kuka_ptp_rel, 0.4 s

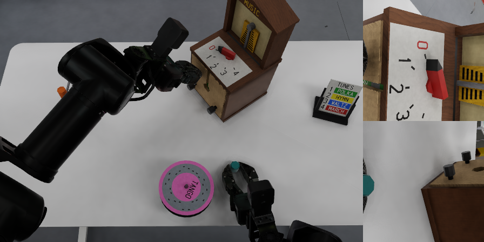R joints -20 -54 76 -111 -52 -9 -50, 414 -140 12, 87 16 -47, 19 -98 1, 24. L joints -56 16 -49 -74 28 51 -25, 634 -39 133, 43 -60 -67, -82 -58 0, 0. Camera 139 -4 858, 44 1 -90, 0 -100 -1

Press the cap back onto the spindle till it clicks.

R: PTP_REL {A1 -0.81, A2 -3.29, A3 -0.58, A4 -5.85, A5 -1.56, A6 1.86, A7 -1.91}
R: GRIP(0.0)
L: PTP_REL {A1 0.89, A2 3.73, A3 1.60, A4 -6.64, A5 1.81, A6 3.51, A7 0.30}
